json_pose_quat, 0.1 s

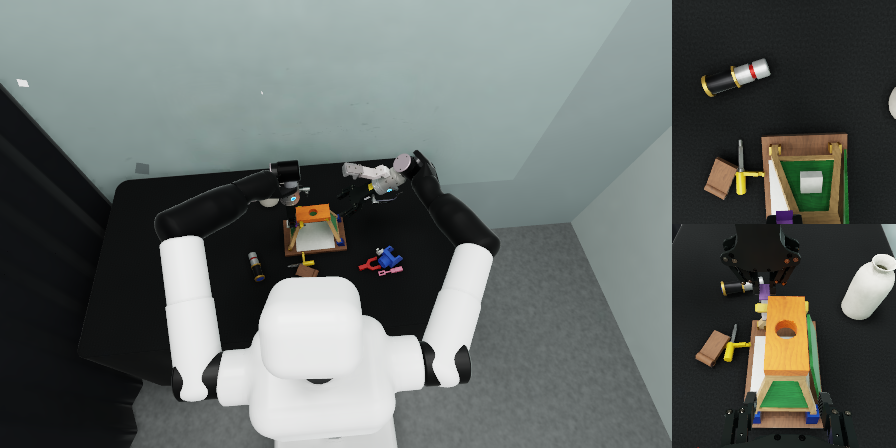R 545 -79 188, -3 76 -65, 100 5 1, 60. L 504 85 165, -1 4 -100, 100 7 -1, 15. Camera -132 -21 1238, 50 -3 -87, -6 -100 0
{"right": {"position": [0.545, -0.079, 0.188], "rotation": [0.299, -0.625, -0.661, -0.289], "gripper": 0.060}, "left": {"position": [0.504, 0.085, 0.165], "rotation": [0.017, -0.681, -0.732, -0.011], "gripper": 0.015}}

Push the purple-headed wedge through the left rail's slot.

{"right": {"position": [0.543, -0.082, 0.186], "rotation": [0.278, -0.620, -0.682, -0.272], "gripper": 0.020}, "left": {"gripper": 0.028}}
